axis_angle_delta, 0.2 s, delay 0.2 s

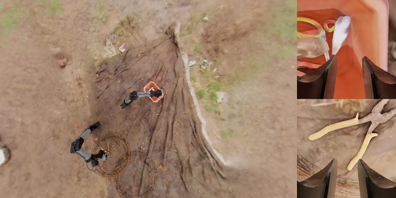R 391 -366 129, 25 22 -94, 64 -77 -1, 27. L 221 789 198, 12 57 -81, 99 -2 13, 33. Camera 384 466 1497, -16 12 -98, 61 79 0

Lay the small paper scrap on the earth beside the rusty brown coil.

right position: 0.0 0.0 0.0; gripper: 2.8
left position: -0.5 1.0 -8.7; rotation: 0.07 0.11 -0.99 12.6; gripper: 3.4
